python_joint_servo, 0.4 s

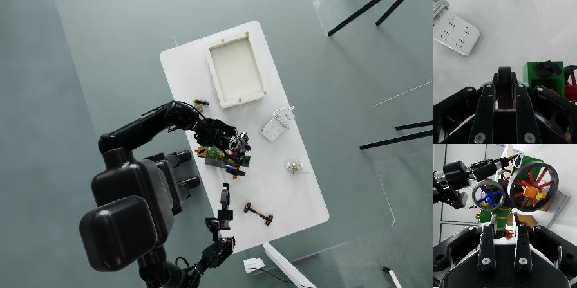R joints 9 -25 60 80 93 -44 -28, 329 -75 176, 33 92 -21, 11 -26 -96, 31. L joints -92 8 24 -63 -130 27 -15, 488 66 161, 40 -24 -89, -54 -84 -1, 21. Camera 334 84 1414, 1 4 -100, 95 -32 0
right.servo_j([0.152, -0.435, 1.049, 1.398, 1.627, -0.762, -0.486])
right.gripper.move(0.031)
left.servo_j([-1.603, 0.148, 0.423, -1.108, -2.263, 0.479, -0.260])
left.gripper.move(0.021)

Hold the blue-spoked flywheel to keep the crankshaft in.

right.servo_j([0.114, -0.390, 1.000, 1.369, 1.902, -0.724, -0.427])
right.gripper.move(0.032)
left.servo_j([-1.602, 0.147, 0.422, -1.109, -2.262, 0.480, -0.254])
left.gripper.move(0.000)
